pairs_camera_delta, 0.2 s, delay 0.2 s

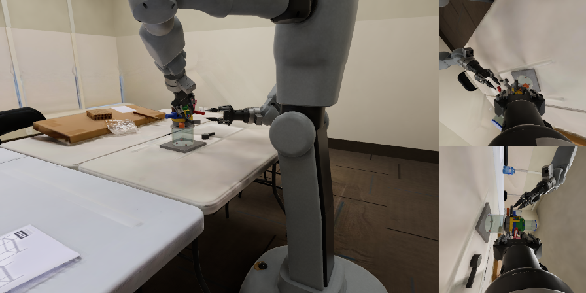R -59 -143 1268, -98 0 -20, 8 -93 -35, 31. L -128 -123 1154, 11 53 84, -74 61 -29, 33. Camera 371, 0 -96 -29

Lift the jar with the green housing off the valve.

R: position x=+25 y=-1 z=+3 rotation rx=-0.2 ry=-0.4 rz=+0.2 grip=+2 | L: position x=-2 y=-22 z=-15 rotation rx=-1.9 ry=-1.4 rz=+0.2 grip=+1
